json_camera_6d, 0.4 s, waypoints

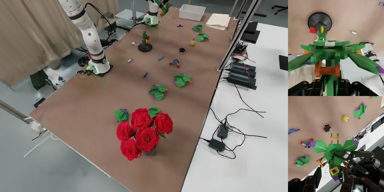R 88 -798 1087, 73 59 34, 66 -74 -13, 46. L 144 -760 1115, -66 48 58, -18 65 -74, 23. Camera 866, -3 -60 -80
{"right": {"position": [0.088, -0.798, 1.087], "rotation": [-0.180, -0.320, 0.930, 0.658, -0.742, -0.128], "gripper": 0.046}, "left": {"position": [0.144, -0.760, 1.115], "rotation": [0.731, 0.590, 0.344, -0.177, 0.650, -0.739], "gripper": 0.023}}

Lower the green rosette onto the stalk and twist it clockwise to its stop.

{"right": {"position": [0.107, -0.789, 1.098], "rotation": [-0.184, -0.324, 0.928, 0.661, -0.739, -0.127], "gripper": 0.046}, "left": {"position": [0.144, -0.760, 1.115], "rotation": [0.731, 0.589, 0.344, -0.176, 0.650, -0.740], "gripper": 0.000}}
